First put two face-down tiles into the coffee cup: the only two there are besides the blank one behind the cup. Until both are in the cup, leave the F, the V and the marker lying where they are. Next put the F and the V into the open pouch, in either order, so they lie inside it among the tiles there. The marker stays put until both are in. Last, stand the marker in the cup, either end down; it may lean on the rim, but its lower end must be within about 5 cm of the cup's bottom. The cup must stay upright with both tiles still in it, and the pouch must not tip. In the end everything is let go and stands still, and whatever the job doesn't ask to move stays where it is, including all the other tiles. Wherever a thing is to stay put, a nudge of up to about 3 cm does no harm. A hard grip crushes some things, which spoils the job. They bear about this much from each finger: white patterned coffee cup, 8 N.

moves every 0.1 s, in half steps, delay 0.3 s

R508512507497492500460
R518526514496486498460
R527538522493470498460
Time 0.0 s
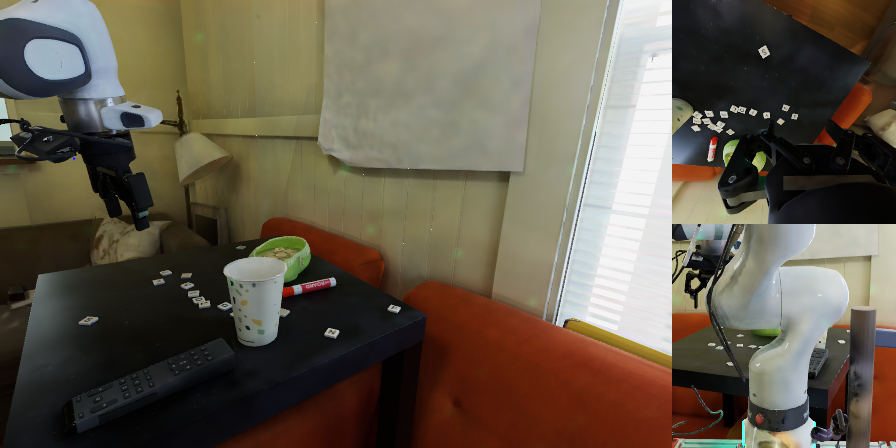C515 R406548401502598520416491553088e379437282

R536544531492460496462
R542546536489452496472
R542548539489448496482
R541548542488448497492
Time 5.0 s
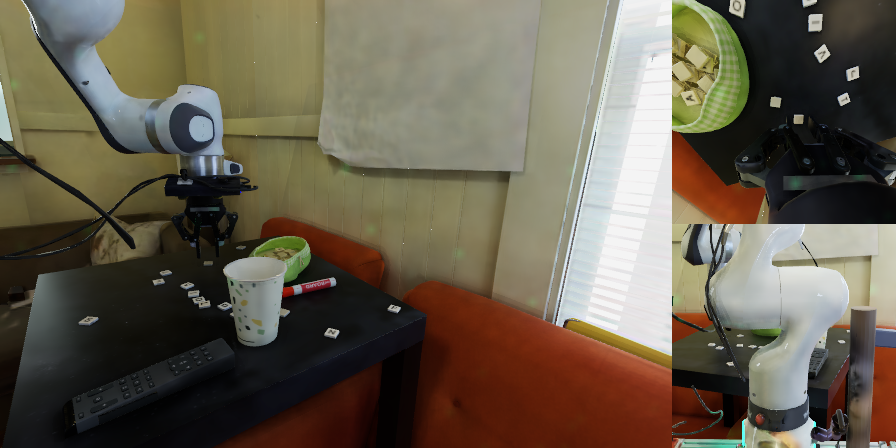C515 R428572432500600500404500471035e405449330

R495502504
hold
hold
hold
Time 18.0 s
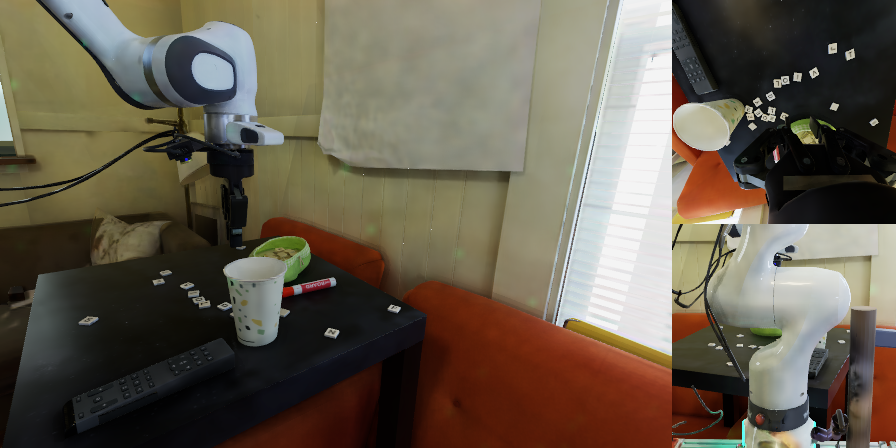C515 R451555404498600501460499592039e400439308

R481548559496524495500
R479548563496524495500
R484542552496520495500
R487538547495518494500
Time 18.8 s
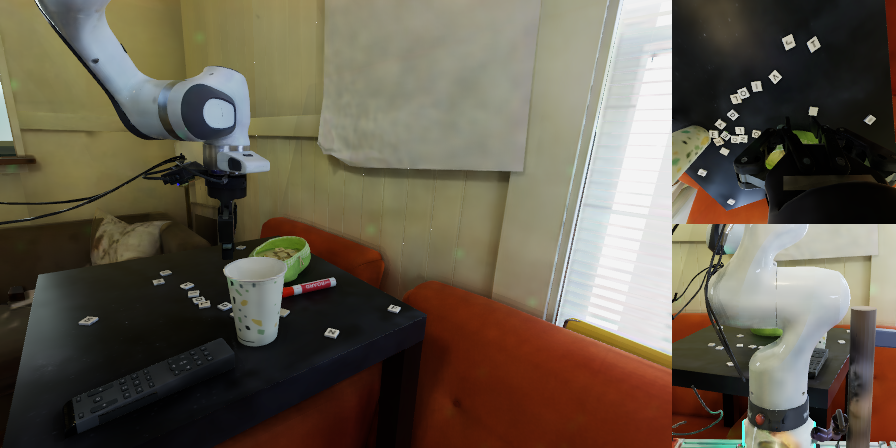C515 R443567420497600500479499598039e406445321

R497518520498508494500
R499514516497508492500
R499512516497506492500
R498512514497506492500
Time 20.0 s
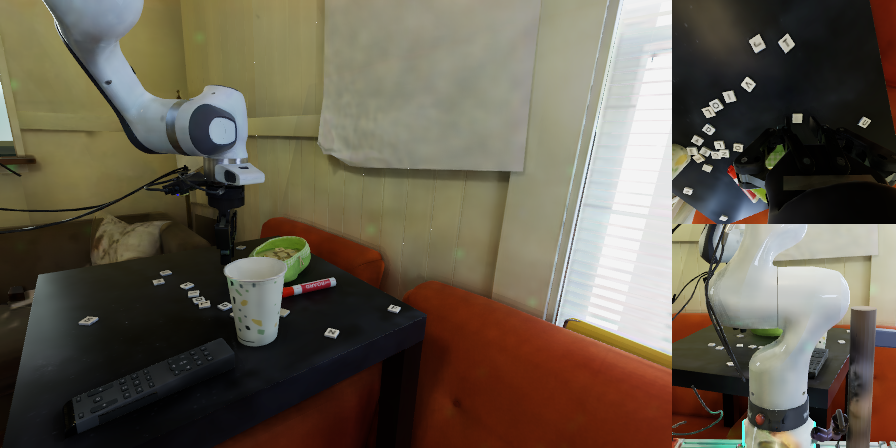C515 R440573428497600501485499599039e409449328

R503502498
R505500496
R504500495
R502498496
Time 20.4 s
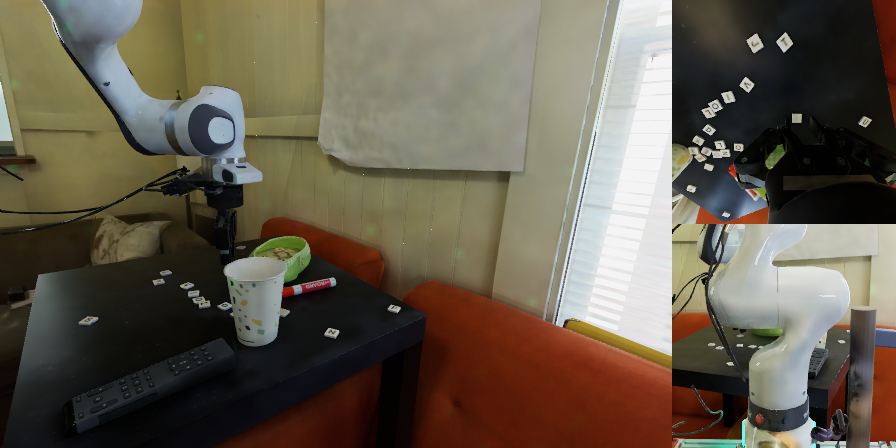C515 R440573428500600500487500599039e409449329

R499498496
R498498497
R498498497
hold
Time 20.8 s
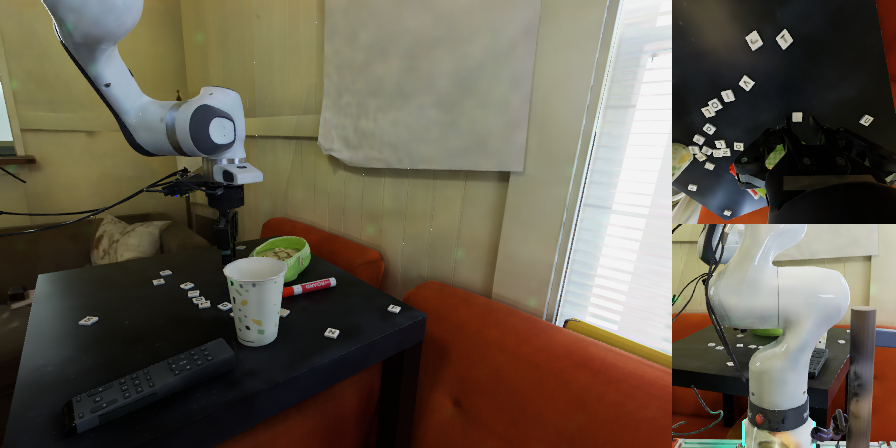C515 R441573428500600499487501599039e409449329

hold
hold
R499506498
R497512500
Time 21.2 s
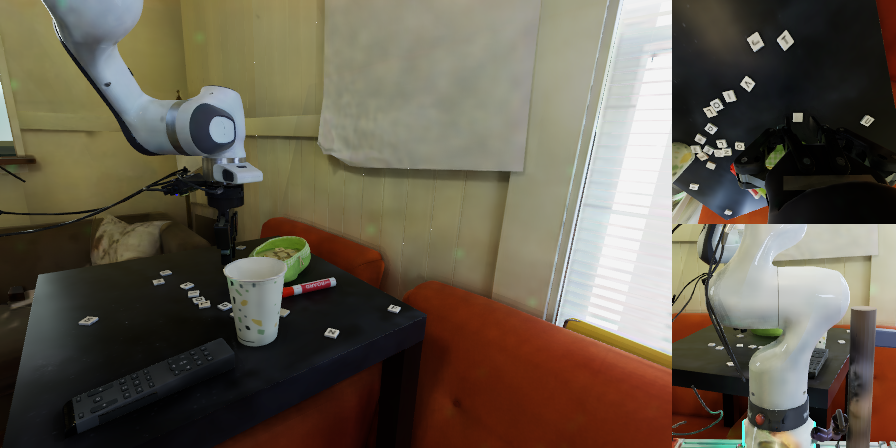C515 R441573428500600499487501599039e409449329

R496514501
R497518502
R500520503
R501516504
R502516506
R503516508
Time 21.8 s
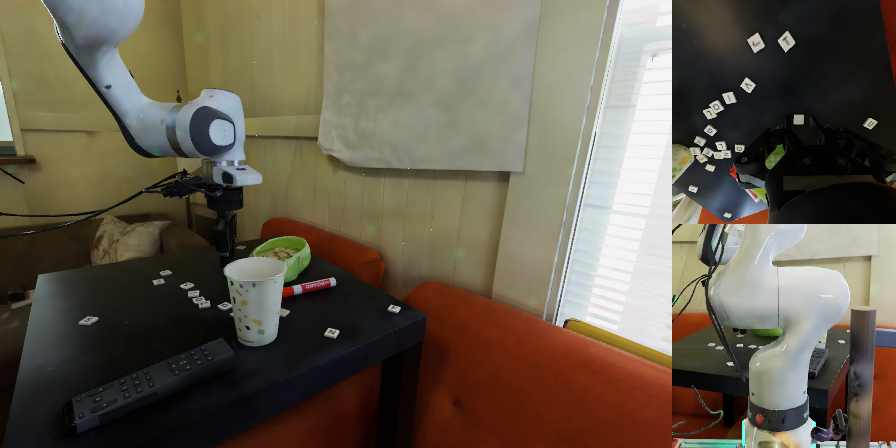C515 R440575427499600498487502599039e409450330

R503516510506500498500
R504516512506500498500
R505516514507500500500
R505516514506500498500
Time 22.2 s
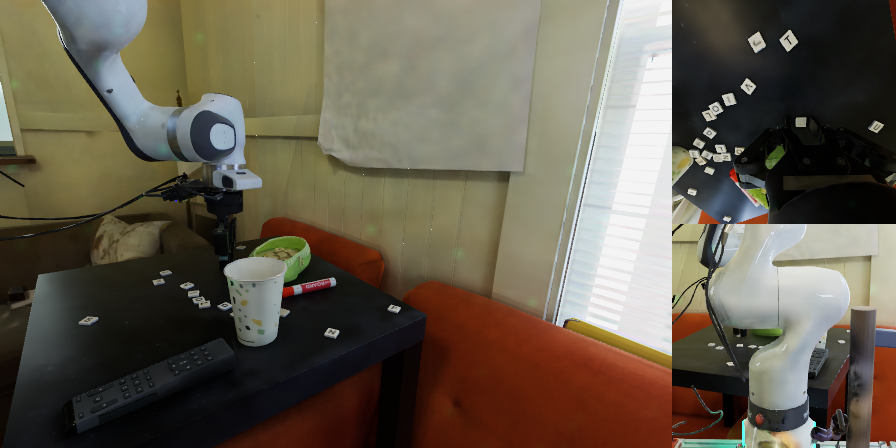C515 R440577427499600496487503599039e409450330

R505516514506500498500
R505520514506500498500
R505524514507500500500
R504526515507500500500
R504530515506500498500
R500500500500500500500
hold
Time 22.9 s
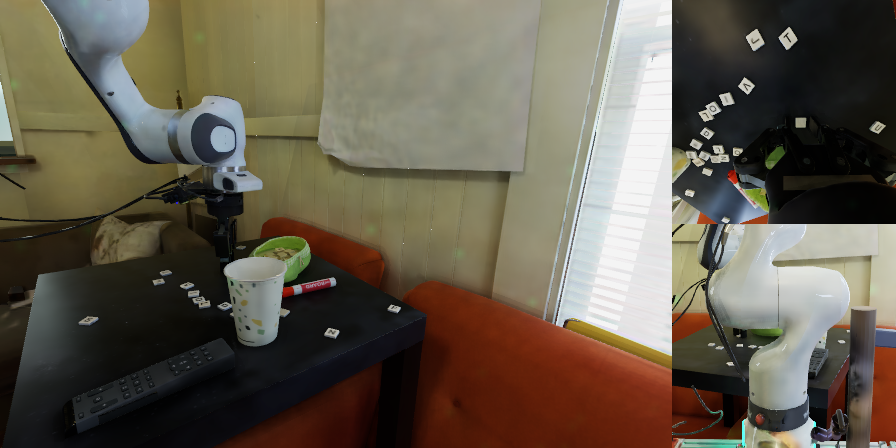C515 R440577427500600497487503599039e410451331

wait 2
R500502500500500500493
R500504500500500500493
R500504500500500500487
R499504498500500500493
R499504498500500500471
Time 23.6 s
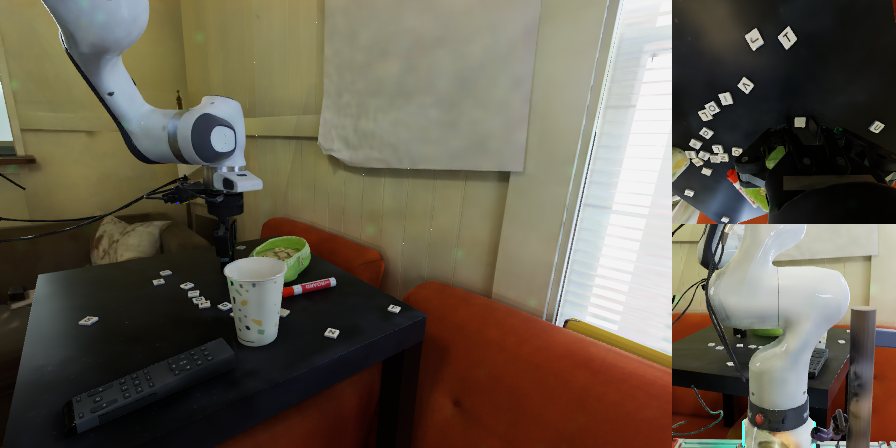C515 R440577428500600497486503599032e410451331

R500504497500500500476
R500482497500500500480
R500460497500500500483
R508424481500494500483
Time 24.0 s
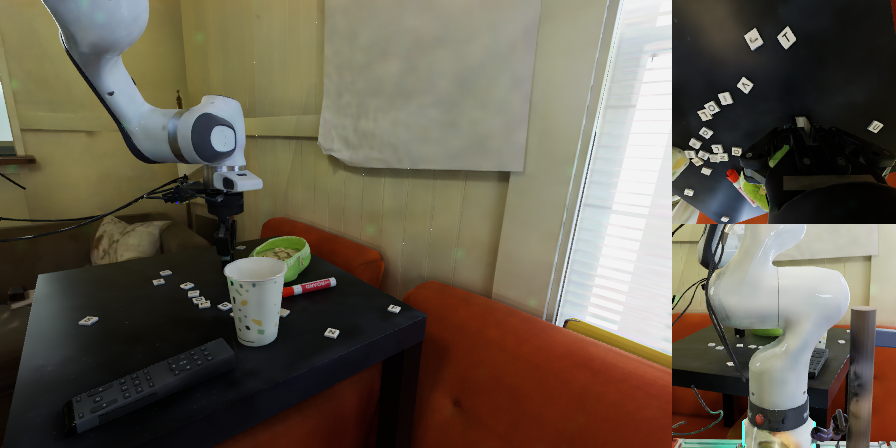C515 R440577428500600497486503599017e410451331

R516390465500488500483
R528372434503480500490
R537370410504476502490
R524406422504480505490
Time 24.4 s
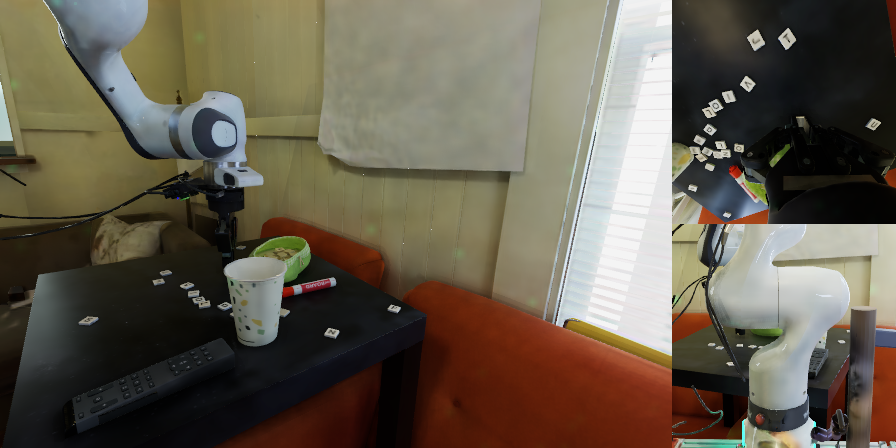C515 R442570426501600496484504599017e408448327

R506446441504486505490
R489478466504492505490
R483496480504494505490
R483500488504494505490
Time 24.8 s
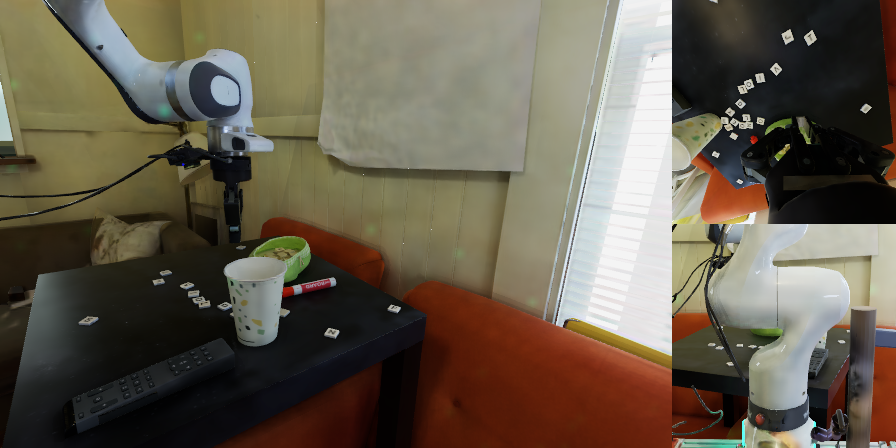C515 R448556418502600496478504597017e405444320

R485496494504494505490
R489492496505496504490
R494490499
R499492498
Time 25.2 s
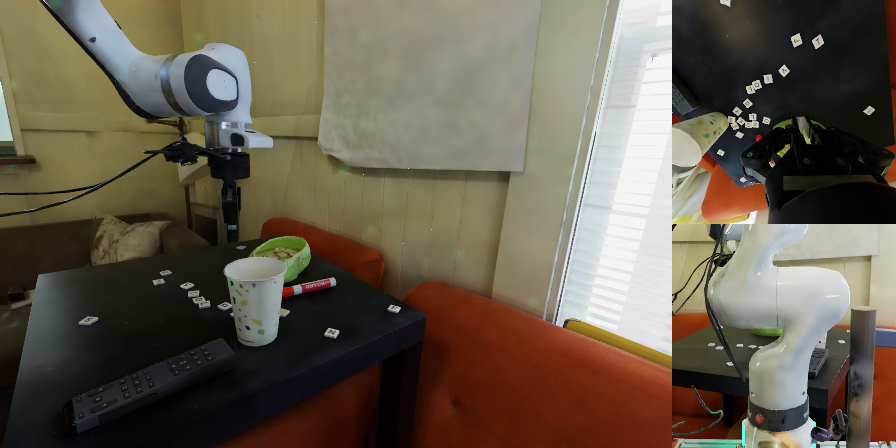C515 R447557416501600495476505597017e404443317

R503496500
R504502502
R502504503
R501504504
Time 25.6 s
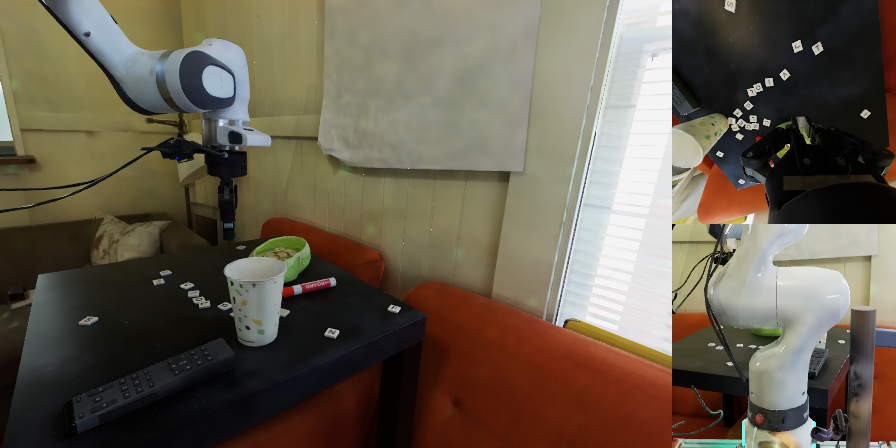C515 R446555415500600497475503597017e403442316

R501504504
R501502504
R501502504
R501502504
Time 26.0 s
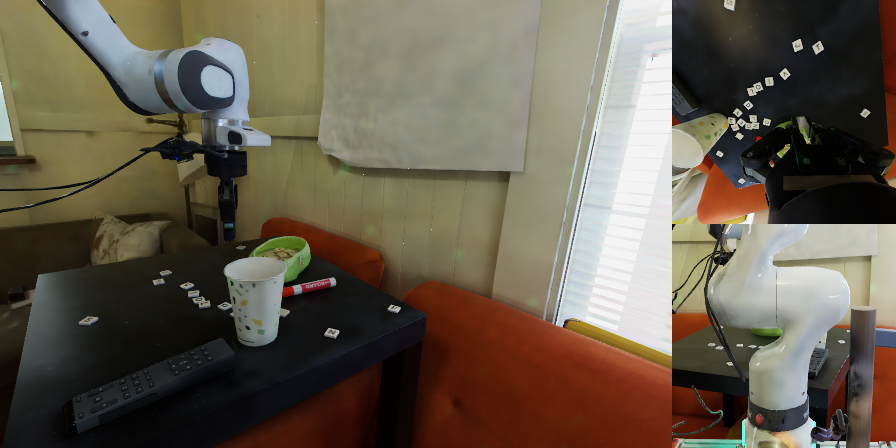C515 R446555415500600497475502597017e403442315

R501502504
R502502503
R502502503
R502502503
R501502504
R502502503
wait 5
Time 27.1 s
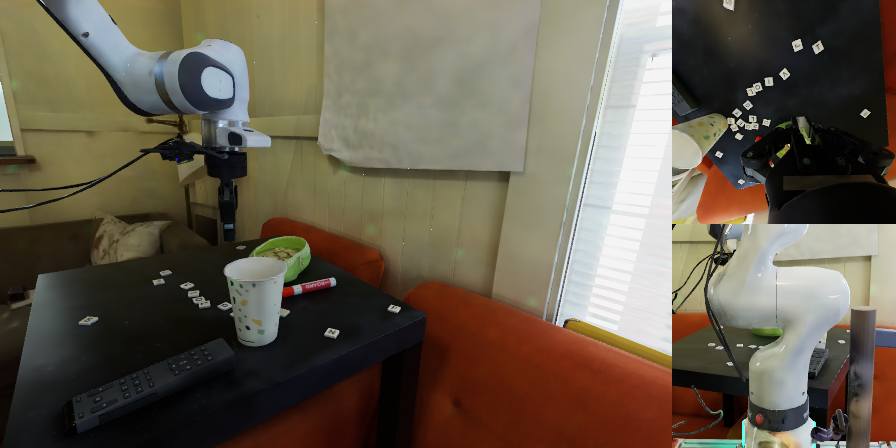C515 R446556415500600497475502597017e403442316

hold
hold
hold
R508488481
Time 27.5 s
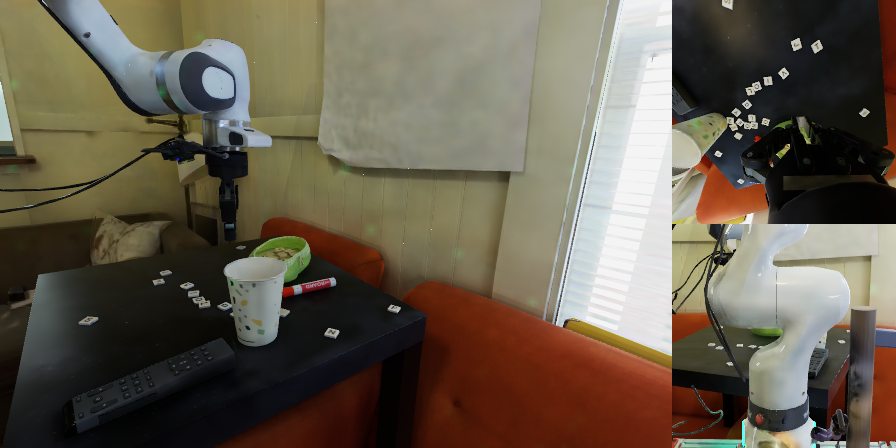C515 R446556416500600498475502597017e403442315

R517476462500498500490
R527462440500492500490
R532448419500488500490
R529442401498484501490
R512454416498486501490
R508456414498486501490
R510458410498484501490
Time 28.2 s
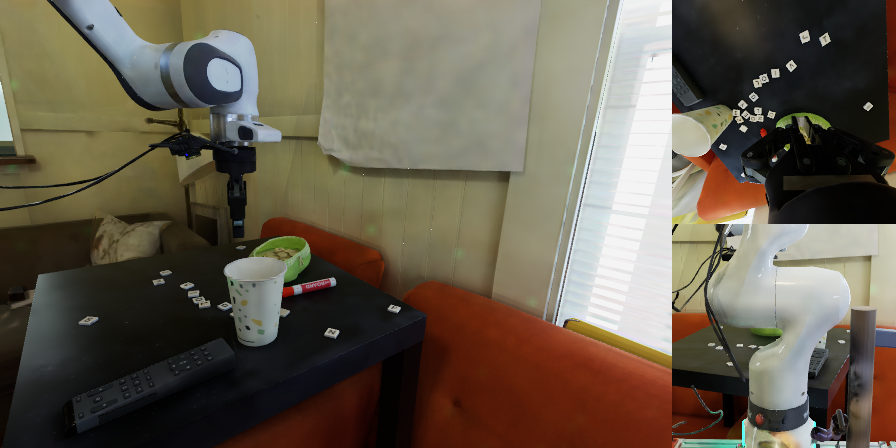C515 R453551410500600499472501596017e402441312

R516456401498482501490
R511464414498486501490
R512464409498484501490
R512464406498484501490
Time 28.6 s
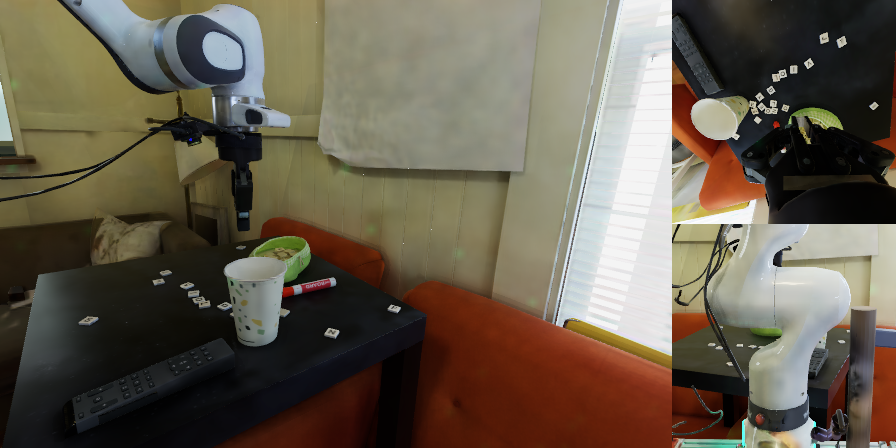C515 R458545401501600499465501594017e398438305

R516464398498482501490
R511470414500486503490
R511474412500484503490
R513480408500482503490
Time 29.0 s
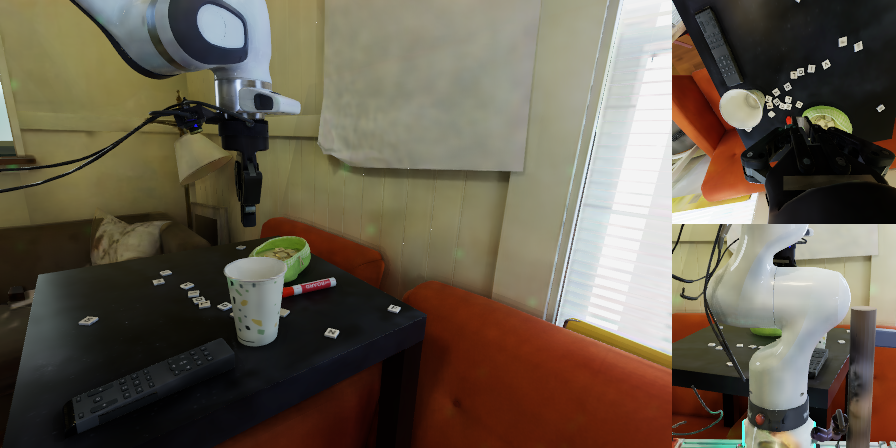C515 R463540390501600499459501591017e395437299

R517482400500482503490
R518504397500482503490
R517522400498480501490
R509530418498482501490
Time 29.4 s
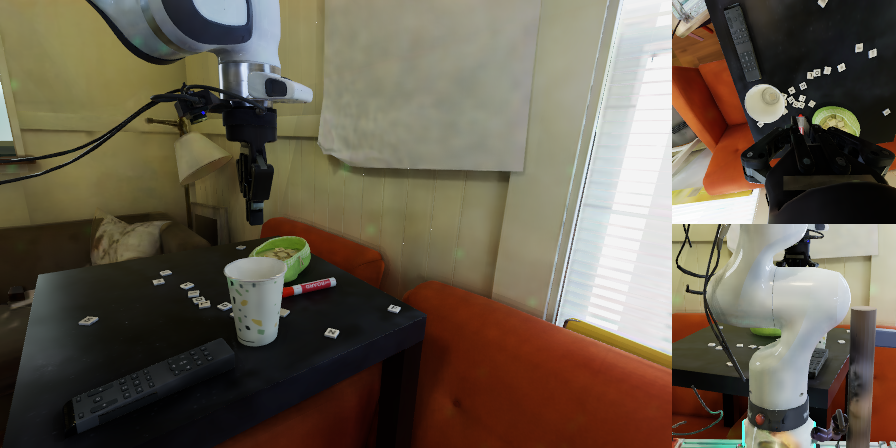C515 R468537380501600500453501588017e392437293

R503552440500482500490
R501570462502482496490
R496578475502484496490
R494582482500488497490
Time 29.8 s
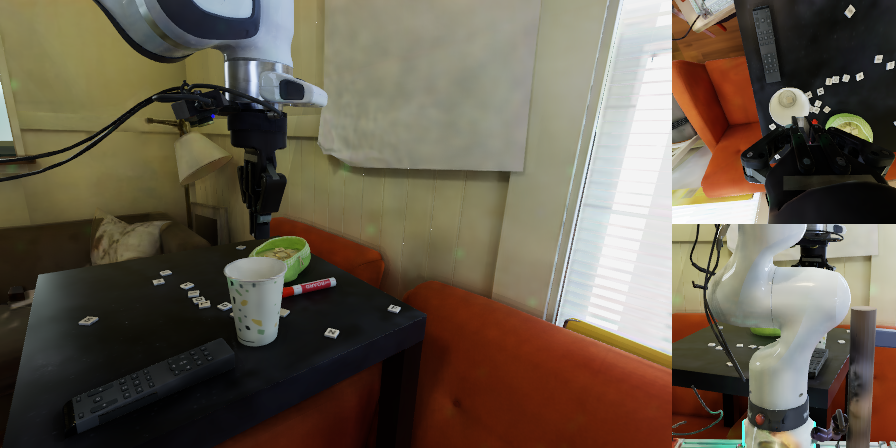C515 R472541368498600499447500585017e391436290

R498572487500492497490
R500562490500494497490
R501548492500494497490
R501536492
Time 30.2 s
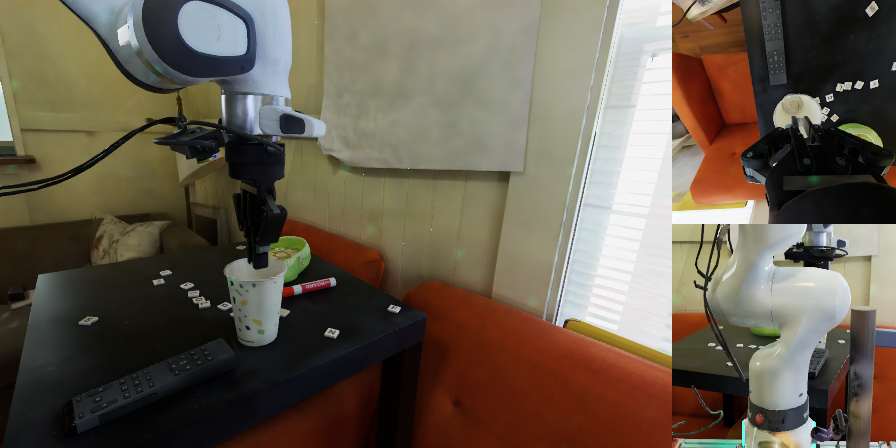C515 R471552366499600500442500582017e393436291

R500520493500496497514
R500510493500496497510
R500504493500496497510
R500500493
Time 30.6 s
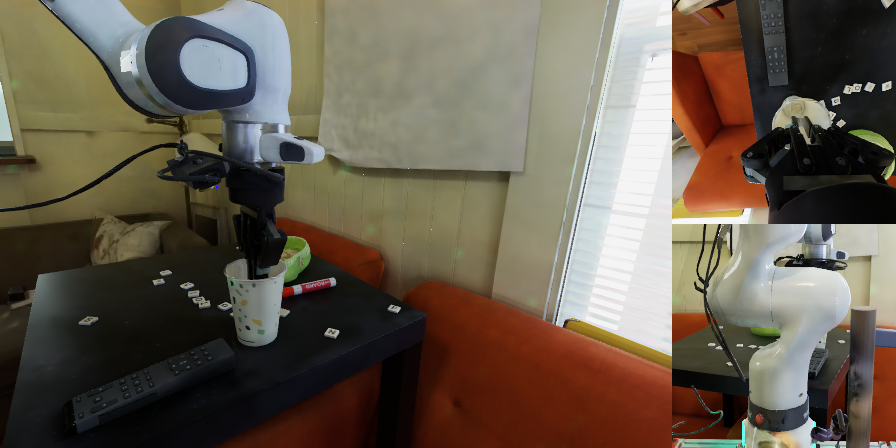C515 R471558366499600499442500581017e395437293

R500480493
R500458493
R504420495500490497500
R505386494499486498500
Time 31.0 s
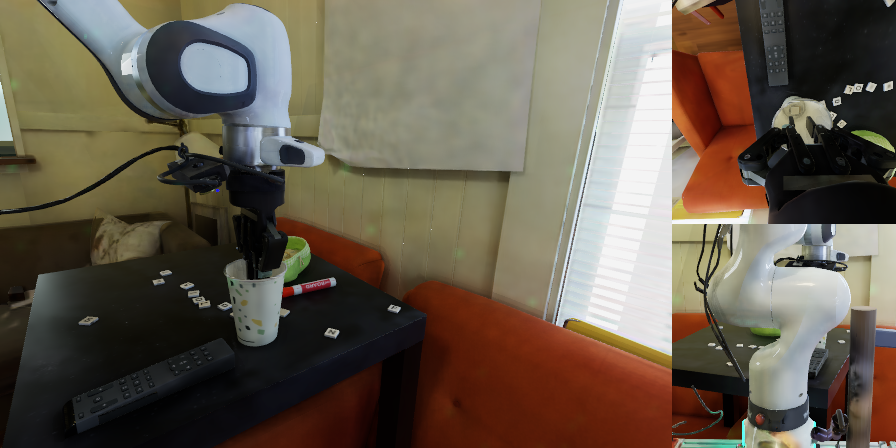C515 R471558366499600500442500581027e394437293

R531376502497480500500
R558380511497478500500
R579422519496478501508
R590464523494480502508
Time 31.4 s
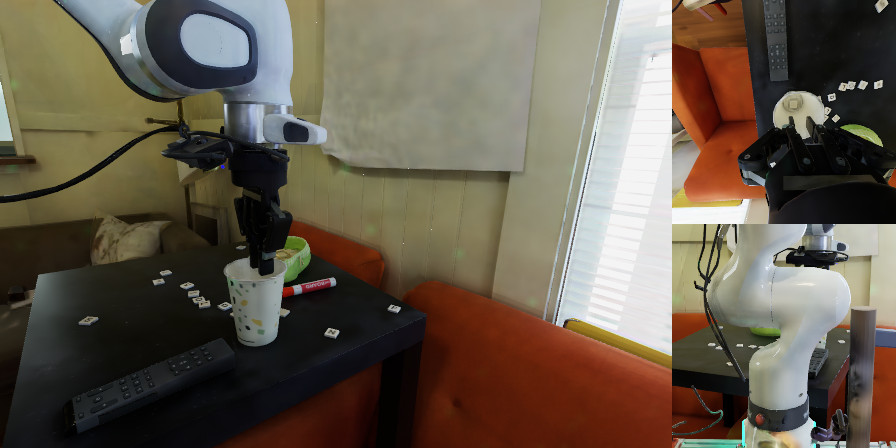C515 R473546368500600501438499578027e393436291

R590500527492482503506
R590526530491482504500
R590538533491482504500
R587542533494484505500
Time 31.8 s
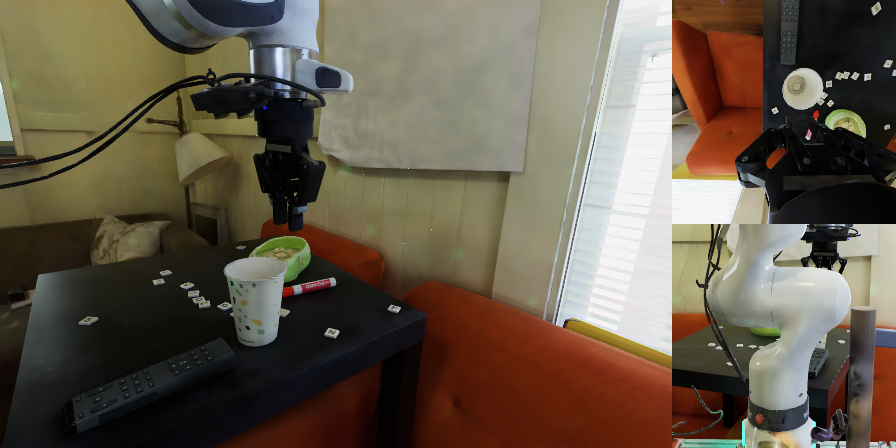C515 R485535371502600503431499572035e396437294

R585546534495484504500
R584550535498484504500
R583552538500484503500
R582556539500484503500
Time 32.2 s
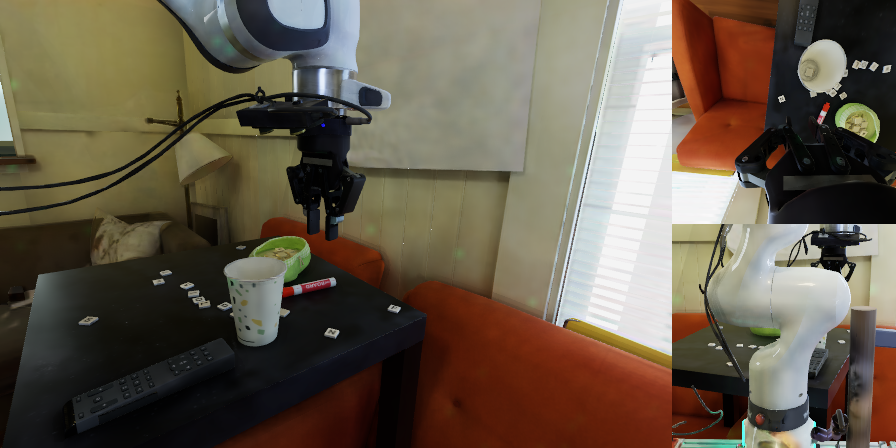C515 R498542375501600500425501566036e408440304

R580562537500484500500
R578564537500484500500
R575568537500484500500
R572570536501484502500
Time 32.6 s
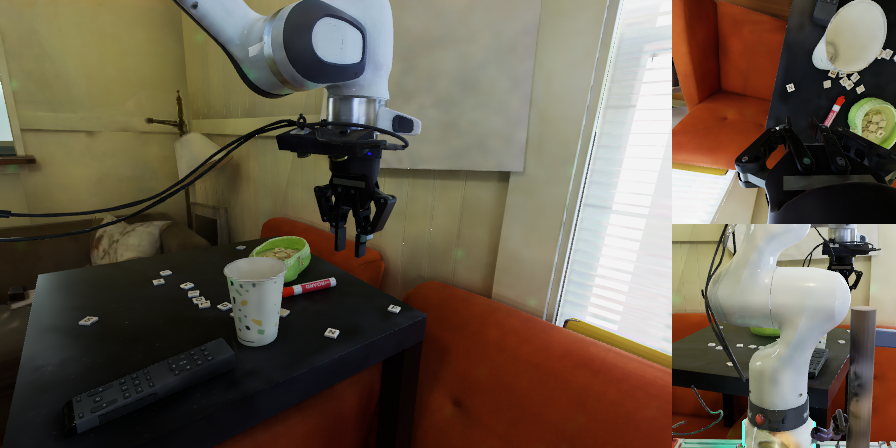C515 R508550379500600499421501561036e416444312

R566566535501484502500
R550550530503488500500
R543542528503490500500
R535534526503492500500
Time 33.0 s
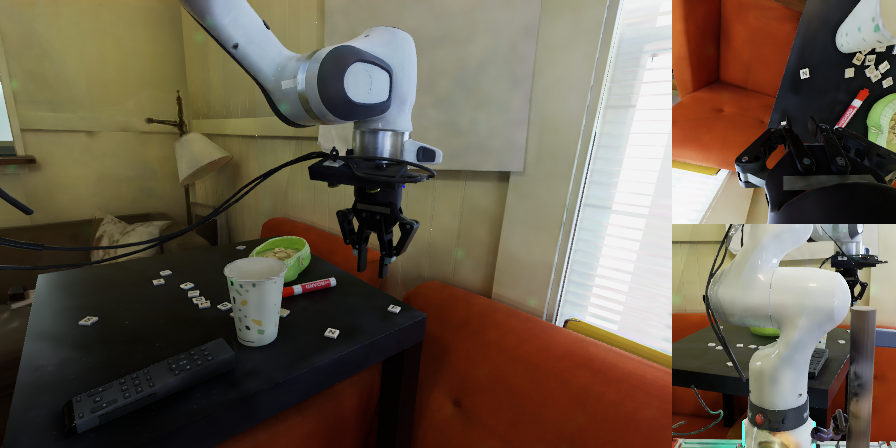C515 R517560382500600499416501555036e425451319

R531528524503492500500
R527526522503494500500
R523524520
R519520518
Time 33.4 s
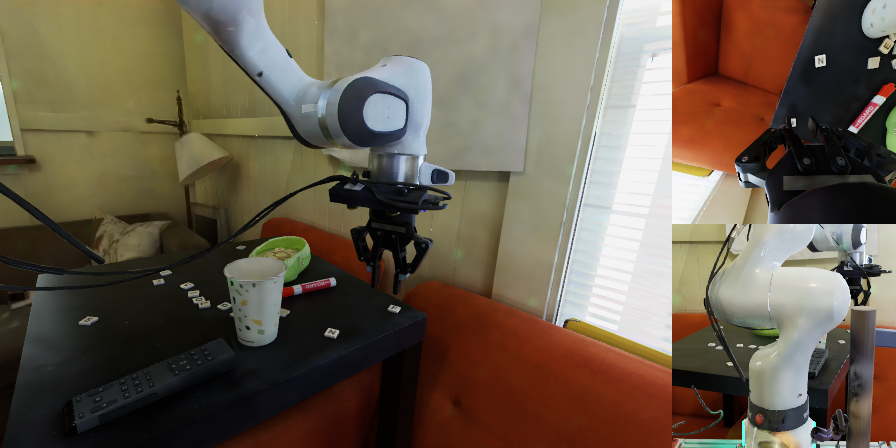C515 R523567385500600498414501551036e431456323

R518518517503496500500
R516516518503494500500
R515514516503494500500
R515514516
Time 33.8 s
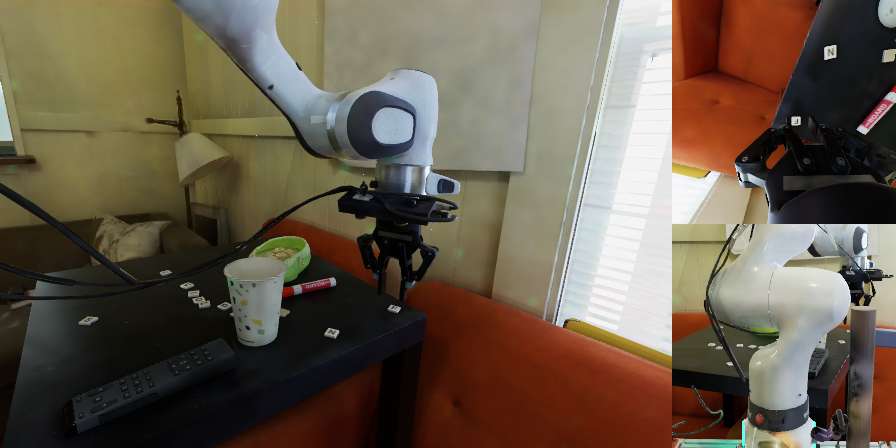C515 R525570386500600498414501551036e433459325

R511510514
R507506512
R504502512
R501500512
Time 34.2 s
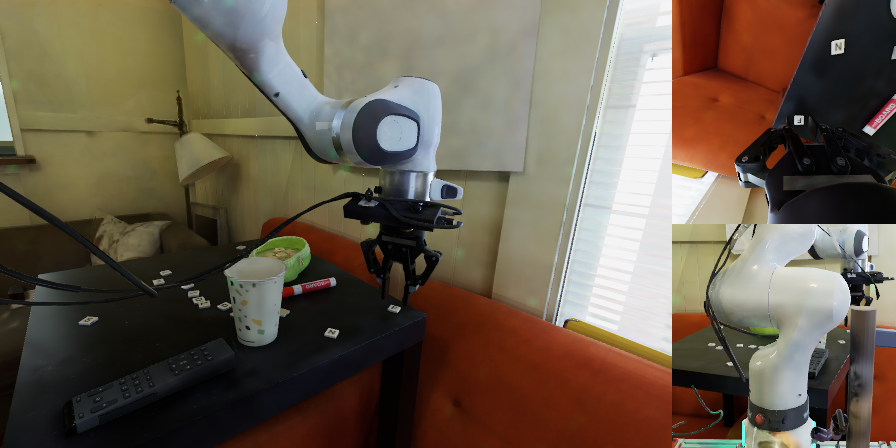C515 R527572386500600498413501549036e435460325

R501498512
R501500512
R502500509
R502502506
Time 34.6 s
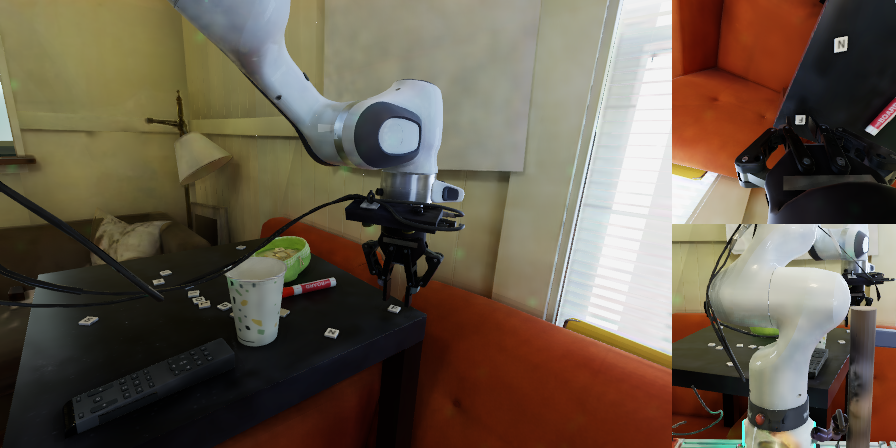C515 R527572387500600498413501549036e435461326

hold
hold
hold
hold
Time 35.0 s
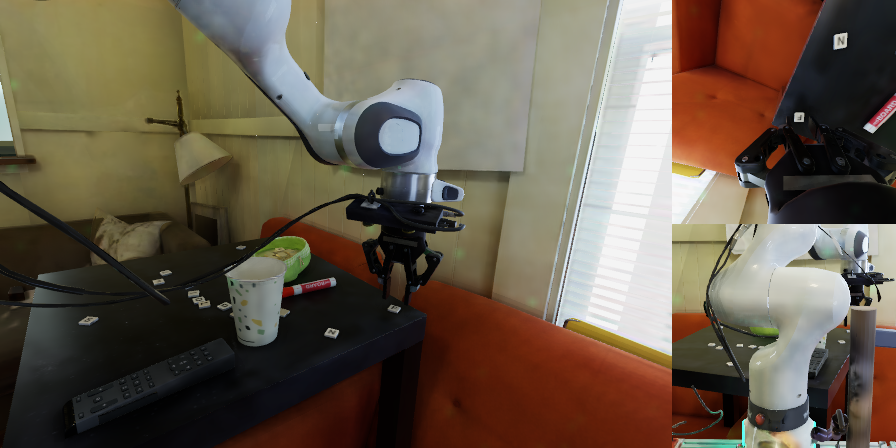C515 R528572388500600499412500548036e435461326

hold
R497504500
R494510499
R493512500500502500500
R493518500
R494520499
R493516498
R495514496
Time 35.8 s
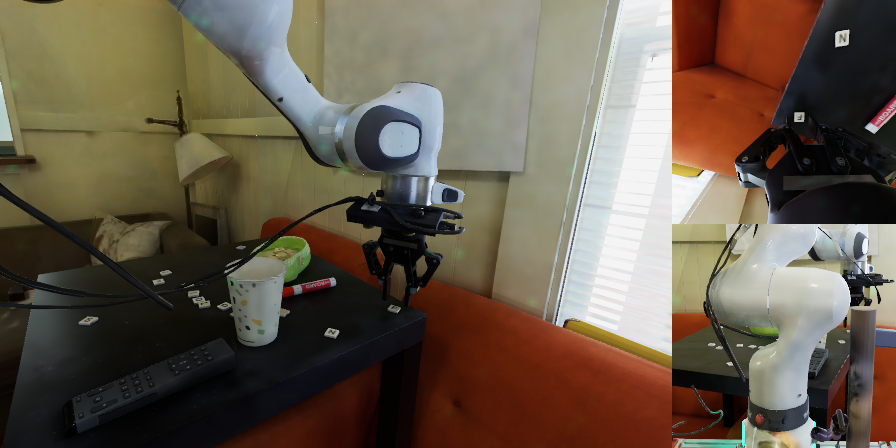C515 R528574388500600500412500548036e436462326

R495512496
R496512498
R496514498
R496514498
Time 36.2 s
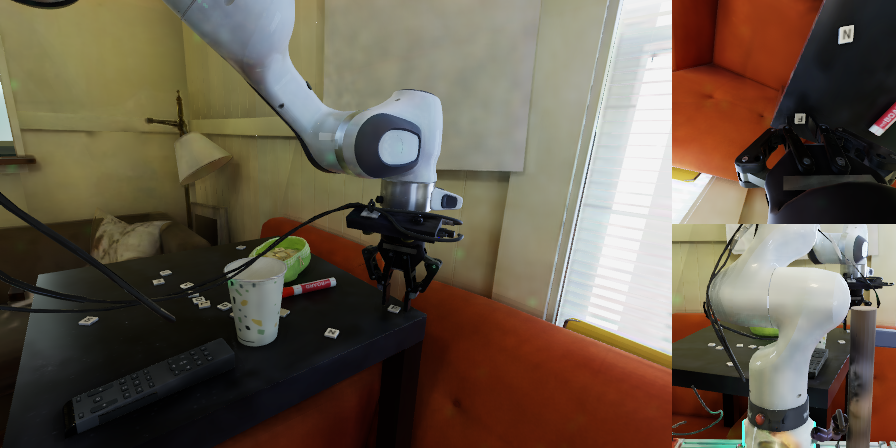C515 R528576389500600500412500548036e437463327

R496512498
R496514498
R497518500
R497520500
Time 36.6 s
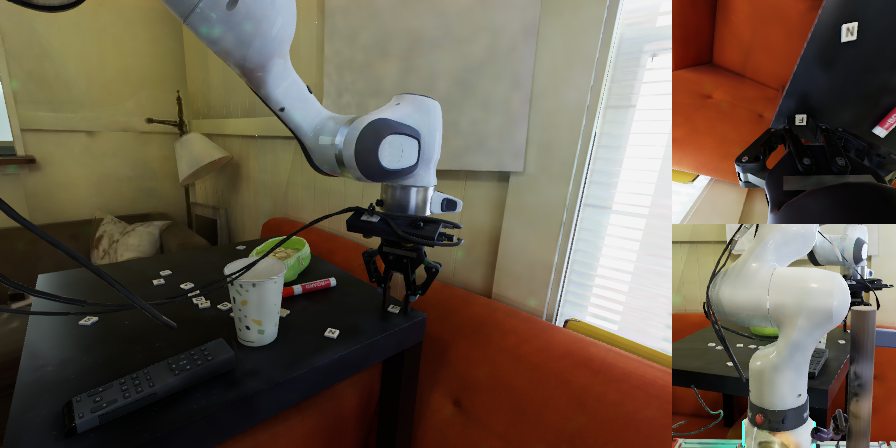C515 R528577389500600500412500548036e437463327

R497524500
R497526500
R497530500
R500500500
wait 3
R500502500500500500489
R499502498500500500489
R497502500500500500468
R497504500500500500476
R496480501500500500479
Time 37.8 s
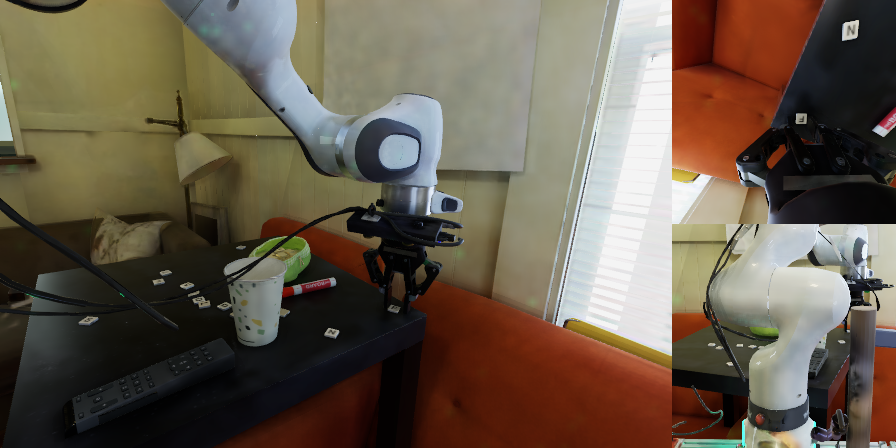C515 R528577389500600500412500548023e437463327

R494456499500502500483
R474420515500518500483
R449386525498534501483
R447400519497530502490
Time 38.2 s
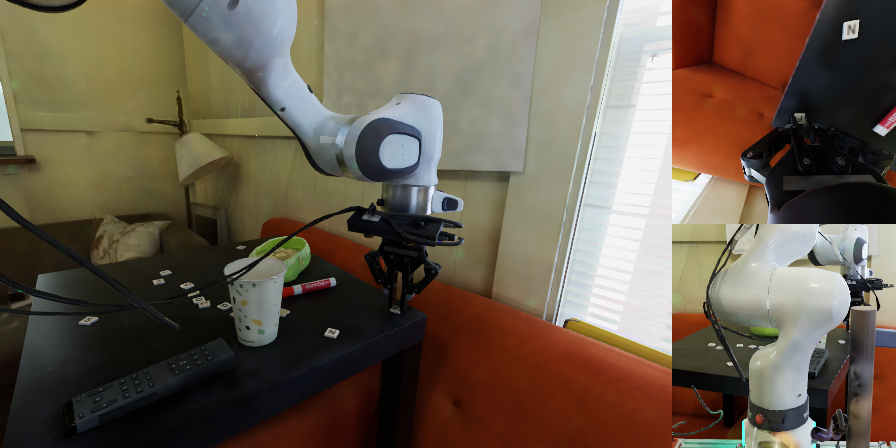C515 R529576390501600501413500549017e436462327

R454426509497520502490
R471460494497512502490
R481486482494508502490
R485496476494506502490
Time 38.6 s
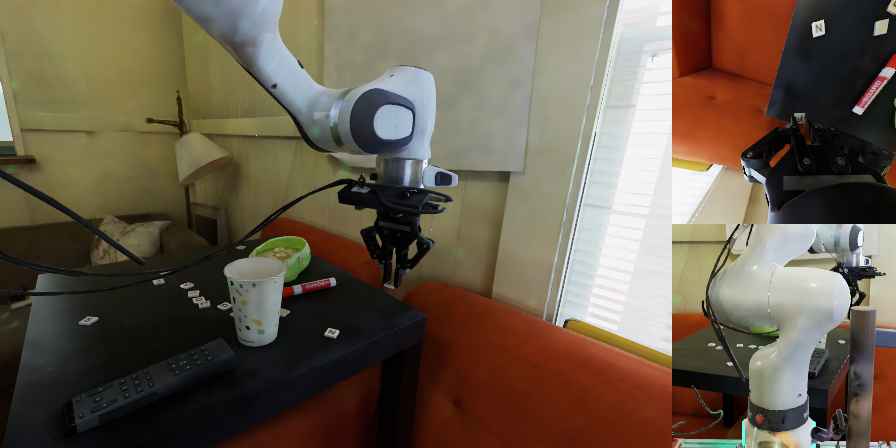C515 R525564395501600502418500558017e433460326

R484494479494506502490
R487492482496504501490
R489488488
R491488494
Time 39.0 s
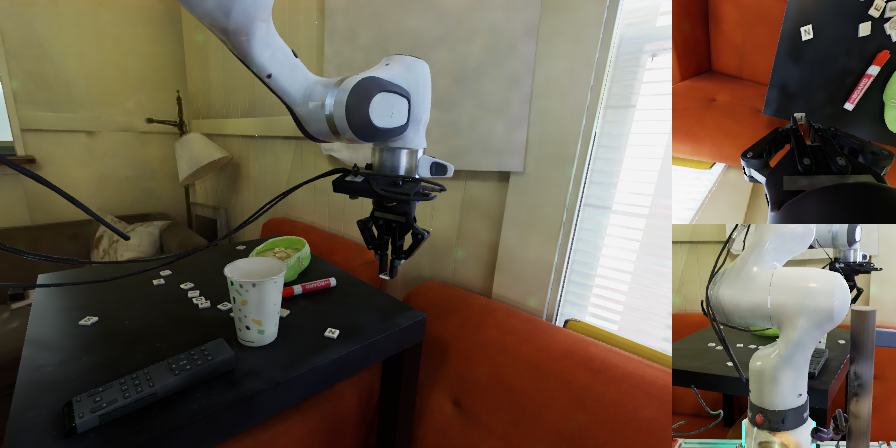C515 R524564394500600501420499560017e432458326

R495492496
R499496498
hold
R503504498
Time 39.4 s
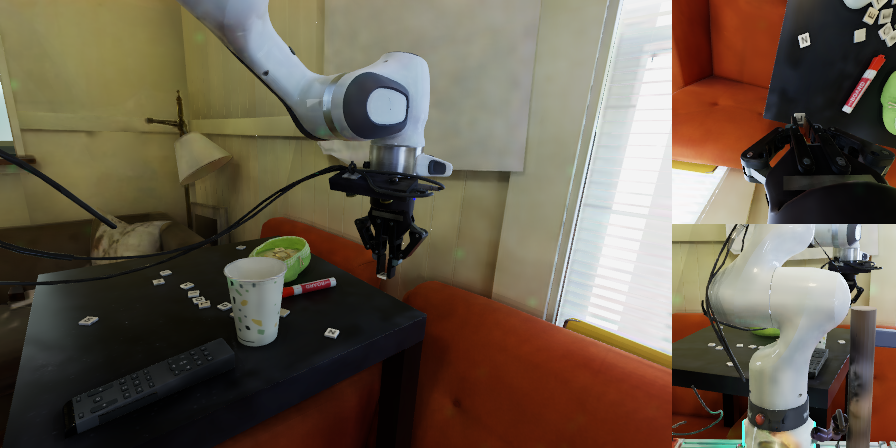C515 R522562393500600500421500561017e431457325

R504504499
R504502499
R506502501
R504502502
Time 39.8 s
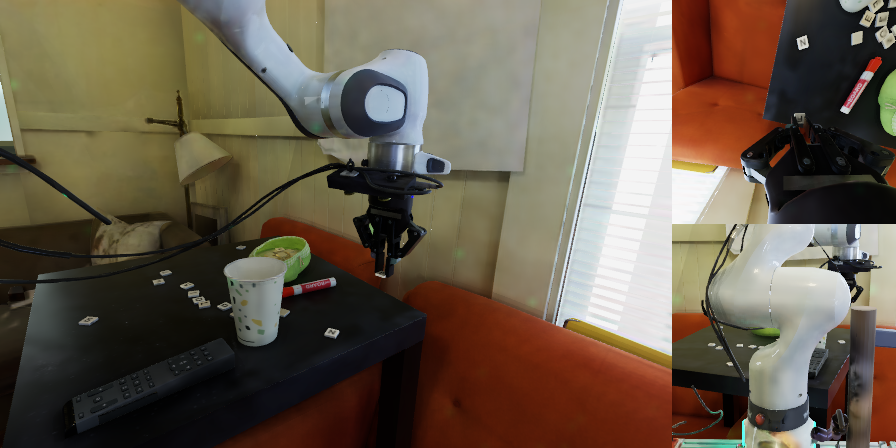C515 R522562392500600500421500561017e430457325

R504502502
R504502502
R504502502
R504502502
R504502502
R504502502
R502502503
R504502502
R486494515
R469486528500504500490
R445478543500514500490
R427468552500524500490
R418462551500530500490
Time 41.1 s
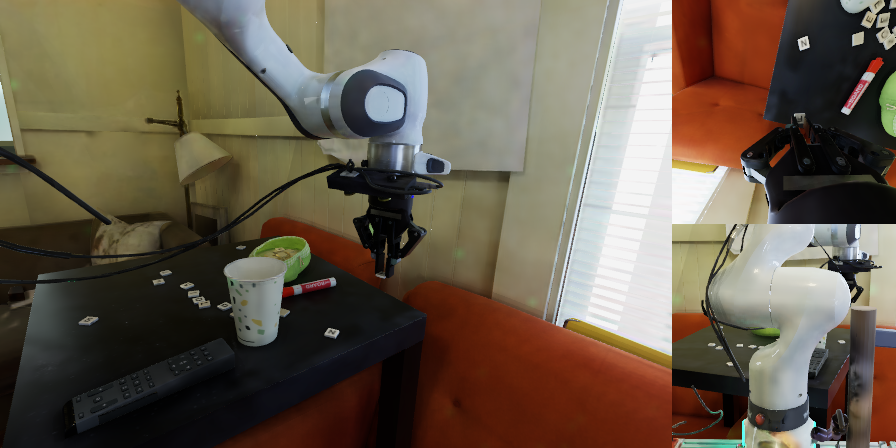C515 R520562394500600500422500562017e429457326

R412462546500532503490
R407462539500534503490
R406464535498536504490
R405466533498536504490
